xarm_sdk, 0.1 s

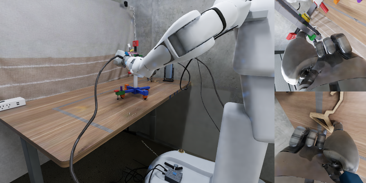R 681 -499 14, -16 -21 -96, -79 61 0, 37, tips -52 -139 234, -48 -184 234, -20 -142 134, 1 -143 131, 21 -149 123. L 538 113 290, 19 -95 -24, 98 20 -2, 21, tips -64 150 218, -63 179 218, -32 149 122, -11 151 120, 9 157 112. Camera -16 916 329, 50 -82 -27, -85 -52 0
right.set_servo_cartesian([681.4, -498.7, 14.0, -179.7, -15.3, -127.6])
right.set_gripper_position(330)
right.move_thumb(-51.9, -138.6, 234.3)
right.move_index(-48.2, -184.0, 234.4)
right.move_middle(-19.9, -142.3, 134.2)
right.move_ring(1.2, -142.9, 130.8)
right.move_little(20.9, -148.7, 123.5)
left.set_servo_cartesian([538.0, 113.0, 290.2, -175.8, 76.3, 105.8])
left.set_gripper_position(184)
left.move_thumb(-63.7, 149.8, 217.7)
left.move_index(-62.8, 178.8, 218.1)
left.move_middle(-31.6, 148.8, 122.2)
left.move_ring(-10.7, 150.6, 119.7)
left.move_little(9.0, 156.5, 112.4)

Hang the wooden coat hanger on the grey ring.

right.set_servo_cartesian([683.1, -495.7, 12.4, -180.1, -15.1, -127.1])
right.set_gripper_position(307)
right.move_index(-48.1, -183.7, 234.4)
left.set_servo_cartesian([538.1, 112.9, 290.5, -175.8, 76.4, 105.6])
left.set_gripper_position(206)
left.move_thumb(-63.7, 149.9, 217.6)
left.move_index(-62.7, 178.6, 218.1)
